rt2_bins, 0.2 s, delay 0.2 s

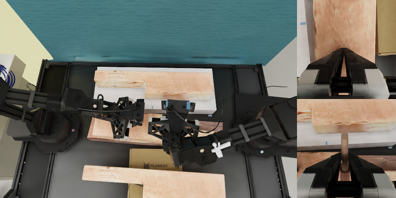R 8 -45 264, 72 -5 -70, -6 -100 1, 10. L 0 86 160, -3 -49 -87, -100 5 0, 0. Camera -182 29 915, 35 1 -94, 2 -100 0

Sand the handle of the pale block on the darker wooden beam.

0 127 113 127 128 127 128 255 128 128 128 128 128 128 255
